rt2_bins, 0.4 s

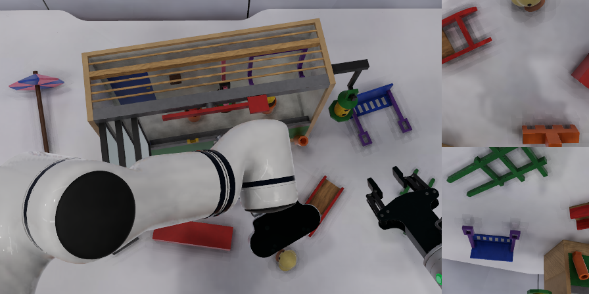R 321 -242 142, 82 28 -50, -38 92 -11, 34. L 351 -1 78, 23 12 -97, -48 88 -1, 38. Camera 156 4 868, 30 0 -96, -1 -100 0

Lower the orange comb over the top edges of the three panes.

0 128 128 128 128 128 128 93 126 126 117 128 128 128 75
